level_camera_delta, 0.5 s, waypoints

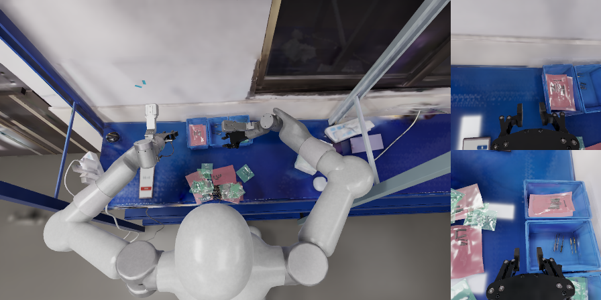R 1 1081 462, -71 71 0, -11 -10 99, 28. L -239 1000 464, 8 76 64, 99 -14 5, 28. Camera 1163, 0 93 36, 100 0 0

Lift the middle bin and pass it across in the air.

R489520502500501500494 L500498500500500500501
